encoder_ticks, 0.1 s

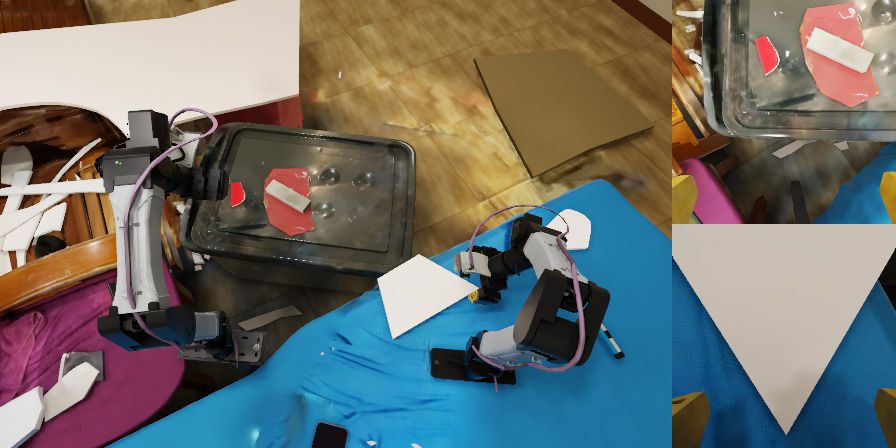R joints -17 86 48 -61 -22 -112, 207 -309 107, -3 40 -92, 100 5 -1, 86. L joints 12 78 97 -83 7 11, 280 348 353, 47 -3 -88, -2 -100 2, 94. Camera -141 21 1029, 46 3 -89, 8 -100 1
1855,3026,2597,1354,1797,778,86,2180,2931,3156,1108,2128,2175,94

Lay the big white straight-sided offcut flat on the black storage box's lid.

1853,3027,2593,1360,1799,779,86,2180,2931,3156,1108,2128,2175,94
